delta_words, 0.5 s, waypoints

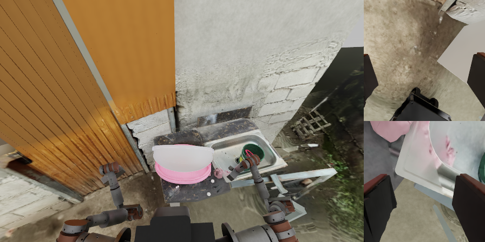R 363 1162 547, -3 97 23, 75 -14 65, 45. L -514 1151 525, -3 96 26, 75 -15 65, 72. Camera 1275, -2 72 70, 100 3 0

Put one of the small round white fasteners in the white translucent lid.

R left 121 down 34 near 17 tipnear 4 ccw 5 tipleft 5 close 2 L right 0
